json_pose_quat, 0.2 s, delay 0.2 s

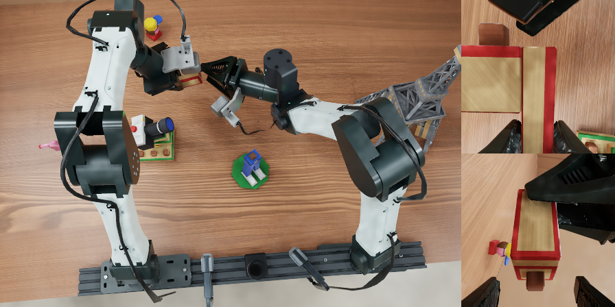R 435 78 140, 42 89 -16, -2 19 98, 53. L 424 153 128, 4 -44 -90, -100 -8 0, 15. Camera -4 50 883, 31 -1 -95, -7 -100 -1
{"right": {"position": [0.435, 0.078, 0.140], "rotation": [0.175, 0.129, 0.752, 0.622], "gripper": 0.053}, "left": {"position": [0.424, 0.153, 0.128], "rotation": [0.153, 0.716, -0.660, 0.169], "gripper": 0.015}}

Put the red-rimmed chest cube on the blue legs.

{"right": {"position": [0.444, 0.099, 0.135], "rotation": [0.176, 0.132, 0.753, 0.620], "gripper": 0.052}, "left": {"gripper": 0.000}}
